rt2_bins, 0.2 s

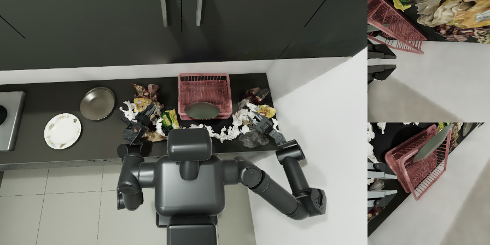R 334 -393 210, 80 49 -34, 59 -66 46, 22. L 402 198 210, 85 -51 -14, 26 18 95, 12. Camera -28 18 1238, 30 -1 -95, -3 -100 0

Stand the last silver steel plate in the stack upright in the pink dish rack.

0 128 128 128 128 128 128 203 114 86 125 120 130 121 226
